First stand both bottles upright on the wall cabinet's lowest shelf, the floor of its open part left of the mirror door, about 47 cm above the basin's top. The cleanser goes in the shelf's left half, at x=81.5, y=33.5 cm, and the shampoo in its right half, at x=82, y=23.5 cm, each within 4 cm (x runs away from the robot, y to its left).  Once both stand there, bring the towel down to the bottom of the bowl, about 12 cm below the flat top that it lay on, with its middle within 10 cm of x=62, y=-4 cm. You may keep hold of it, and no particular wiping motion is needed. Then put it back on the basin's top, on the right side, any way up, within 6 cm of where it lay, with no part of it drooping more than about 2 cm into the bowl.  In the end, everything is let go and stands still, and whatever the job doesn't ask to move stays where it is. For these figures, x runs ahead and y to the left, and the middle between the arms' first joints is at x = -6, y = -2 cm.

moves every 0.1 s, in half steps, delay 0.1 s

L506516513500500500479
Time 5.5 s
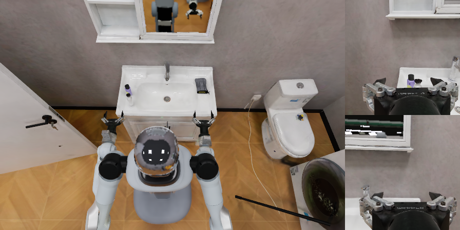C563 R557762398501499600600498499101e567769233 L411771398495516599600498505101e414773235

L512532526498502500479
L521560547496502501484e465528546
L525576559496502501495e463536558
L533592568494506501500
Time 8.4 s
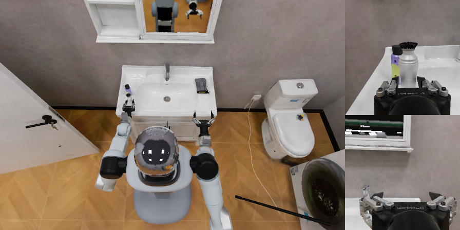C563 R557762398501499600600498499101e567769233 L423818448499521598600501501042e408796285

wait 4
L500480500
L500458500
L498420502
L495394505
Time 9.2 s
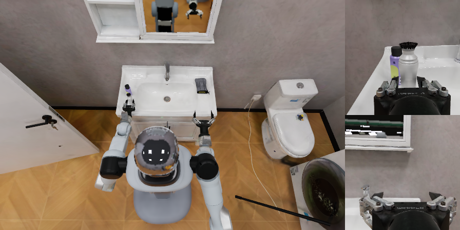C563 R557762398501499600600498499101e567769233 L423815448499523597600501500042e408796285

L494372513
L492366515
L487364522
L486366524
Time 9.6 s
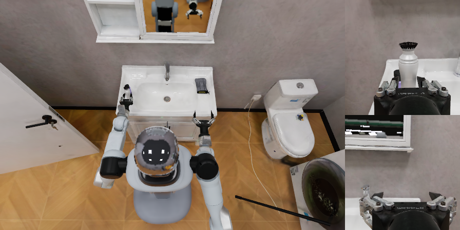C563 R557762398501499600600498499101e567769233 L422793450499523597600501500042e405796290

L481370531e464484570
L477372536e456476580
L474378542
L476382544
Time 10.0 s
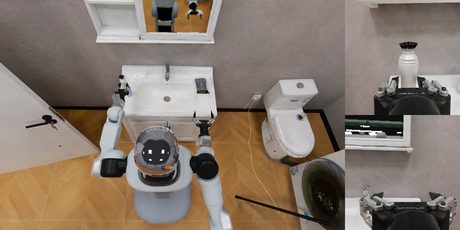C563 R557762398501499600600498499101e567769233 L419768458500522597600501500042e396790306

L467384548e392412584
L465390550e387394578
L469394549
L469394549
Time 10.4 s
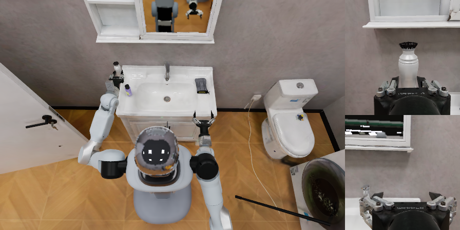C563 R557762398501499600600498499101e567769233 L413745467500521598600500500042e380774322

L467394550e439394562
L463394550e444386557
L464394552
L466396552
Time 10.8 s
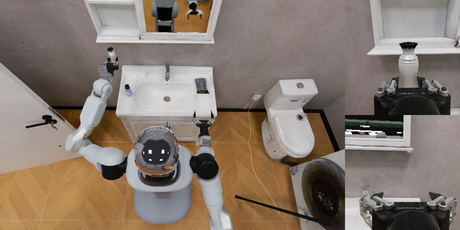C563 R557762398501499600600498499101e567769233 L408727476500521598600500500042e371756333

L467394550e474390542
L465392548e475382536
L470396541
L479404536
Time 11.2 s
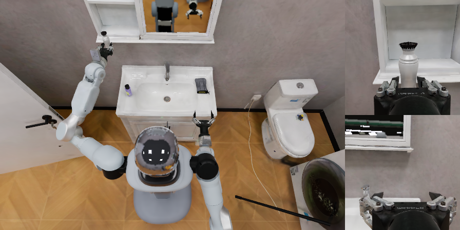C563 R557762398501499600600498499101e567769233 L402704486499521598600501501042e367734342

L490424526e497420521
L495442519e498434512
L493472509
L494488503
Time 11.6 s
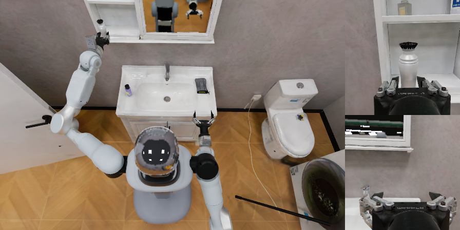C563 R557762398501499600600498499101e567769233 L401693490499521598600501501042e367723346

hold
hold
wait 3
L499498520
L498500541
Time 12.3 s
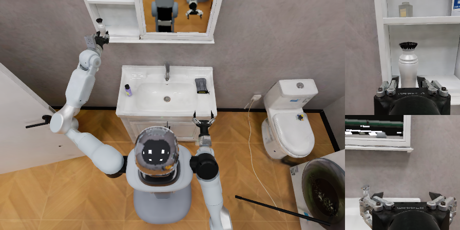C563 R557762398501499600600498499101e567769233 L401692491499521598600501501042e368721348

L500506565
L498508581e533462541
L495508586e537454543
L489506583
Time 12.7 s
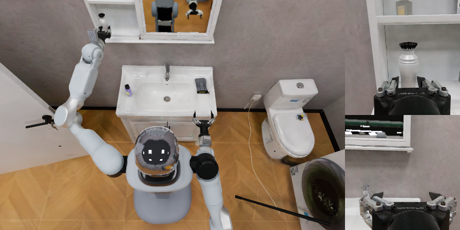C563 R557762398501499600600498499101e567769233 L403693504500520598600501500042e373718354

L488508567
L490510552
L492514538
L494516529e514478512
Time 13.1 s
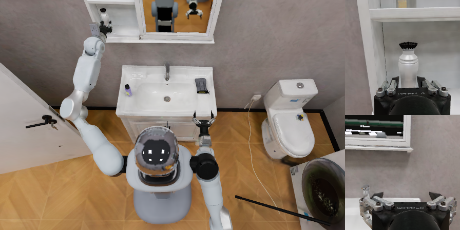C563 R557762398501499600600498499101e567769233 L402694516499521598600501500042e380713361

L499522518e505482503
L498524512
L501516506
L502508502
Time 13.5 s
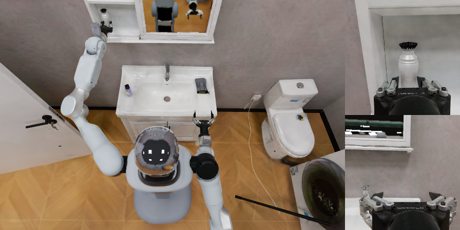C563 R557762398501499600600498499101e567769233 L401698519499521598600501501042e381711362

L504502501
L502502502
hold
L504502499
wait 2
L502502500500500500525
L502502500500500500525
L502502500498500500522
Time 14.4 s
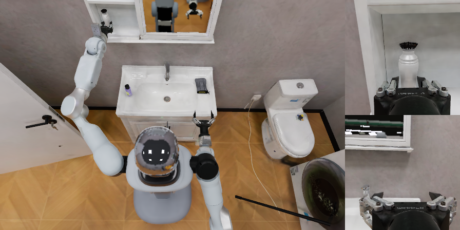C563 R557762398501499600600498499101e567769233 L401698519499521598600501501050e381711362

L500500500500500500508
hold
L496500501
L496502501
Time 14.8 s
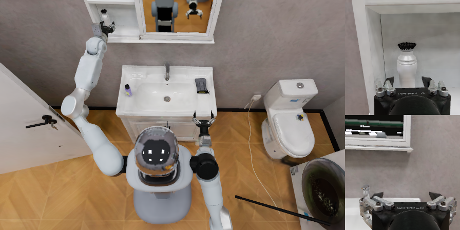C563 R557762398501499600600498499101e567769233 L402698520499521598600501501065e381711362

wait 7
L501498478
L501498455
L506494422
L515490403
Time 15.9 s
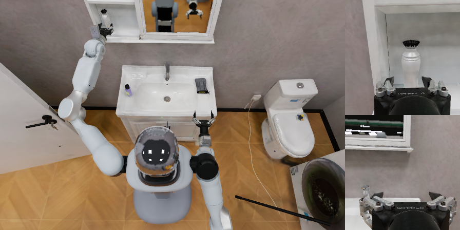C563 R557762398501499600600498499101e567769233 L399699511498521598600500502065e375713355

L519496388
L522504381e436506413
L528536390e444508412
L529560400
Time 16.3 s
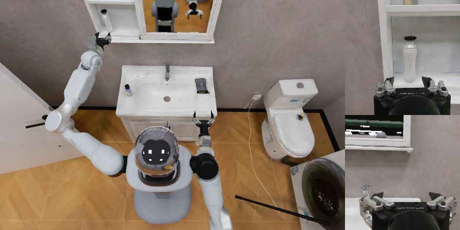C563 R557762398501499600600498499101e567769233 L399699492498520598600500502065e364716342

L535596424498504502514
L533610440498504500514
L531620453496504501510
L526618458
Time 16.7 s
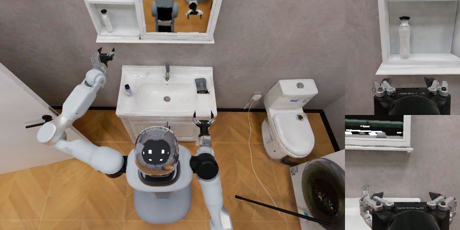C563 R557762398501499600600498499101e567769233 L403717478499520598600500501078e357720328

L526616460
L526620460e493532471
L524622460e496536474
L522618460
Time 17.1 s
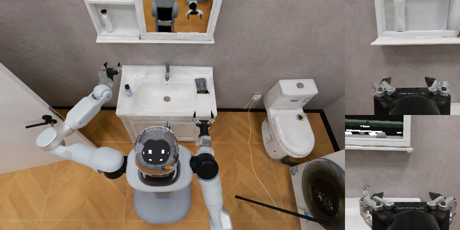C563 R557762398501499600600498499101e567769233 L407741470499521598600501501079e355725321

L520612458
L522618458
L522622458
L520620460
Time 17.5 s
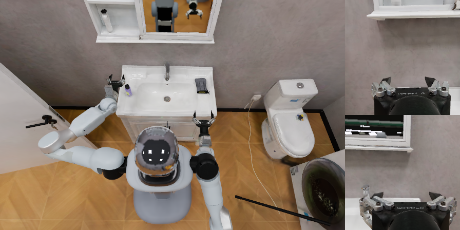C563 R557762398501499600600498499101e567769233 L410765462499520598600501501079e355731318

L524620460e510544496
L522620460e512552496
L517620463
L513618468
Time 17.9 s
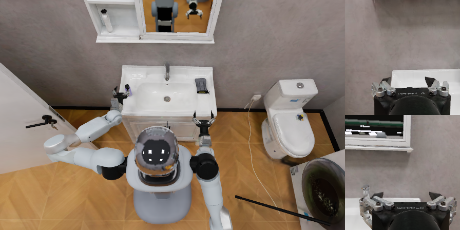C563 R557762398501499600600498499101e567769233 L414786455500521598600501500079e357738317

L509618480
L505614493
L501586506
L499566508e521546507
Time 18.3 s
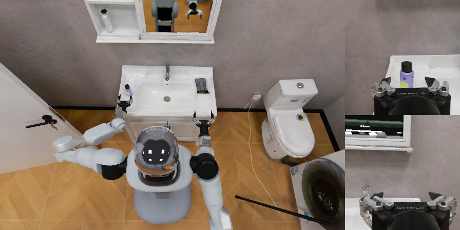C563 R557762398501499600600498499101e567769233 L416809452500521598600500500079e360747319

L499532506e514530500
L496512503
L501498504
L502498502
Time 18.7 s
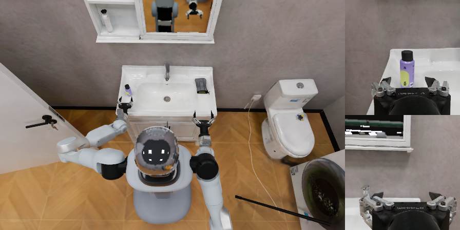C563 R557762398501499600600498499101e567769233 L416814452499522598600501500079e362751320

L504498501
L504498501
L504498501
hold
hold
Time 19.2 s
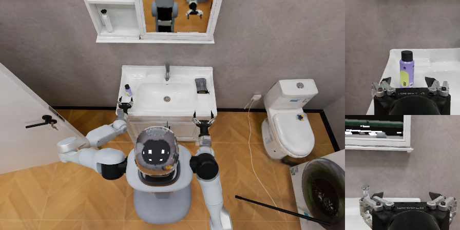C563 R557762398501499600600498499101e567769233 L416814452500522598600500500079e363752320

L500502516500500500490
L499506533502500500490
L496510555502498500493
L494514566
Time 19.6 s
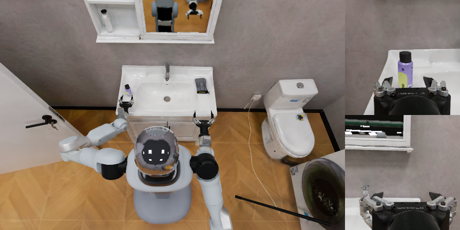C563 R557762398501499600600498499101e567769233 L417815458500521598600500500071e365754323

L493512570
L490512568
L490512552
L492510540e521520515
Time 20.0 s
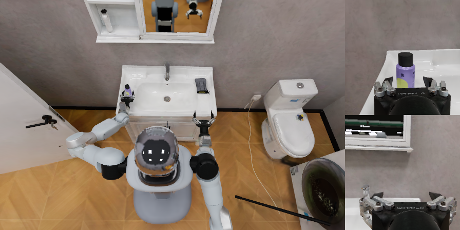C563 R557762398501499600600498499101e567769233 L417817471500521598600500500071e370758329

L491508520498500500460e510514502
L493504507500500500460
L494502501500498500460
L496502499500498500460
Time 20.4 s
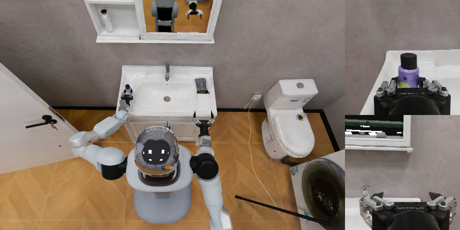C563 R557762398501499600600498499101e567769233 L417817474500521598600500500044e372760331

L498502498500500500460
L498502498500500500460
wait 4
L498480500
L498458500
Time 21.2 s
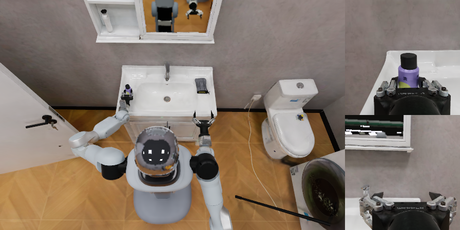C563 R557762398501499600600498499101e567769233 L417817473500521598600500500044e372759331

L500418502
L507386507
L514368510
L516366510e480474489
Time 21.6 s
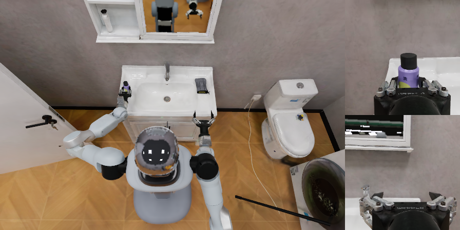C563 R557762398501499600600498499101e567769233 L415804473499522597600501501044e367754329

L518364509e487478492
L514364512
L516366514
L517364518
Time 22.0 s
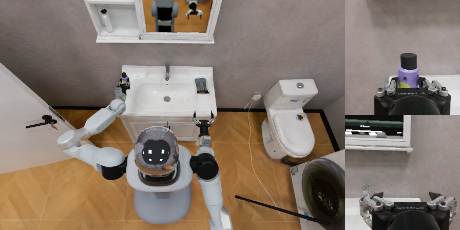C563 R557762398501499600600498499101e567769233 L417780475499523597600501501044e364748328

L519364519
L517364520e510492525
L519364521e515498532
L522366523
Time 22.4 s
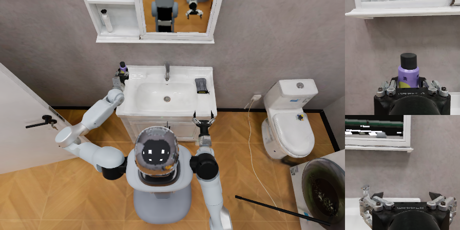C563 R557762398501499600600498499101e567769233 L419756479499523597600501501044e365744333

L522366523
L518366522
L516368522
L516370524
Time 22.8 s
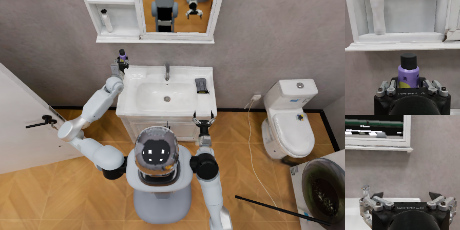C563 R557762398501499600600498499101e567769233 L423732483499522597600501500044e368740341

L514370524
L512370524
L506376525e521432545
L506384525e518424538
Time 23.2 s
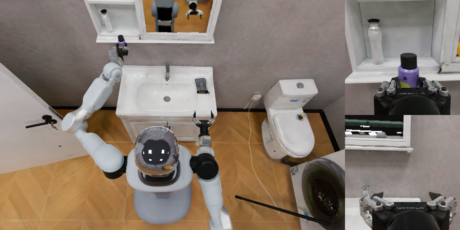C563 R557762398501499600600498499101e567769233 L427705488500521598600500500044e374731352

L499412520
L500438516
L500470510
L501486504e498478500
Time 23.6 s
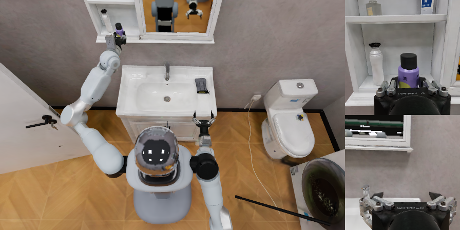C563 R557762398501499600600498499101e567769233 L426693491499521598600500501044e376723357

L504494499e495482497
L502492498
L502492500
L502492500
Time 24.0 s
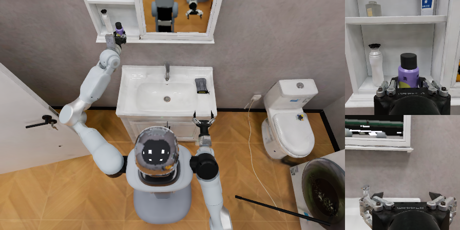C563 R557762398501499600600498499101e567769233 L426693492499521598600500501044e376721357

L502494500
L502494500
hold
hold
hold
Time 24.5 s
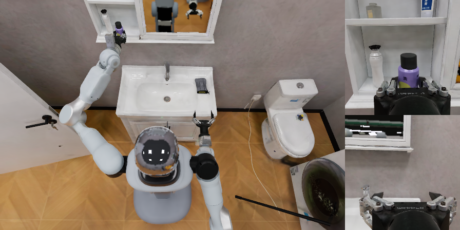C563 R557762398501499600600498499101e567769233 L426692491499521598600500501044e376720357

hold
L501502520
L500502540
L496506565
L492508582e531458530
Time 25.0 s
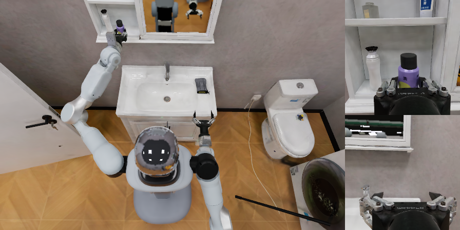C563 R557762398501499600600498499101e567769233 L427692497500520598600500500044e379719359

L491510588e535450531
L485510585
L486510567
L488510550
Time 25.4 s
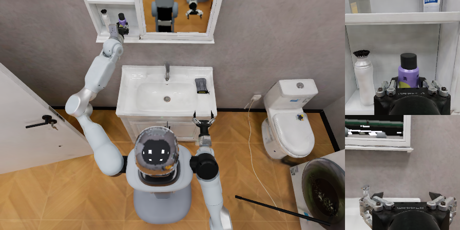C563 R557762398501499600600498499101e567769233 L427693514500521598600500500044e386712366

L489514536
L492518530e513480506
L495526519e504482501
L496528511
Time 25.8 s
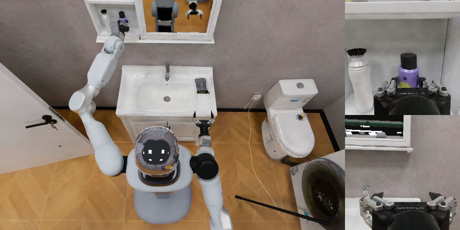C563 R557762398501499600600498499101e567769233 L426697520499521598600500501044e390710368

L499518504
L498510502
L498506500
L498506500
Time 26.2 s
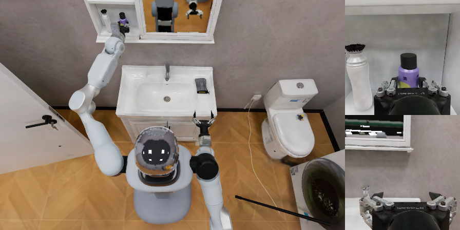C563 R557762398501499600600498499101e567769233 L427698521500520598600500500044e390709368

L498506500
L498506500
L498506500
L498504500
L498504500
L498504500
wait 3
L498502500498500500523
L498502500498500500523
L500502500500500500520
L504494499502500500507
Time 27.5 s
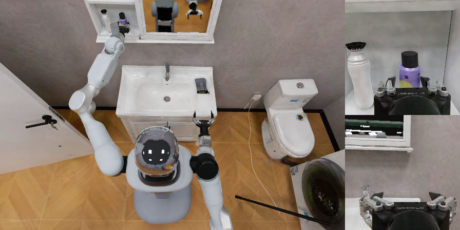C563 R557762398501499600600498499101e567769233 L426699521499521598600500501062e390709368

L504494499
L502494500
L502496500
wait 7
R503508518494500499460 L499498482
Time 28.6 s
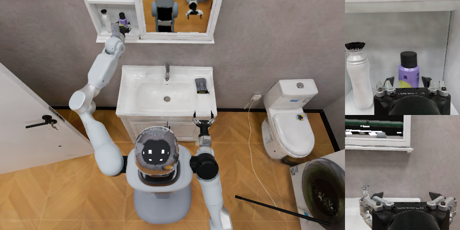C563 R557762398501499600600498499101e568769234 L426699521499521598600500501065e389710368

R505518534488500500460 L500498462
R509522561482498499460e544554578 L500496435
R512532579474498500463e553566607 L502496419
R517532595471498498475 L505496402
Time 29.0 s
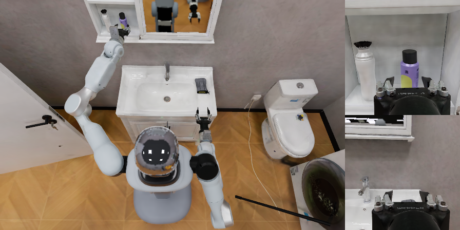C563 R558769408500515599600499500050e574778248 L425698510498521598600500502065e382711362

R516534601469498499486 L504498392e434502437
R518538604467498497500 L497504391e434500429
R517538607467498499500e680446685 L491504392
R521542606467496495500 L491510400
